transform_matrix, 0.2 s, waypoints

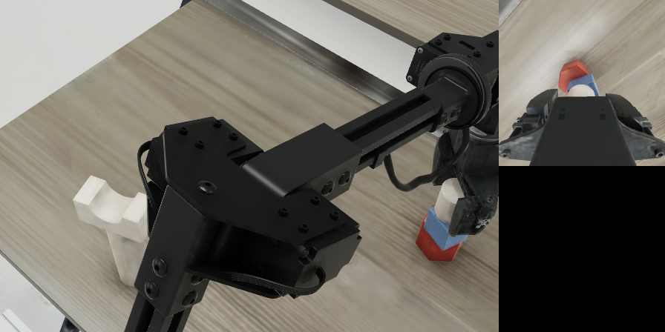R 399 -14 89, 0 0 -100, -64 -77 0, 47. Camera -9 -154 595, 47 45 -76, 69 -72 0
matrix: 0.768 -0.640 0.002 0.399 -0.640 -0.768 -0.002 -0.014 0.003 0.000 -1.000 0.089; gripper: 0.047

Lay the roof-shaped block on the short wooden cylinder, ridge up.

matrix: 0.767 -0.642 -0.003 0.396 -0.642 -0.767 -0.015 -0.009 0.008 0.014 -1.000 0.099; gripper: 0.048
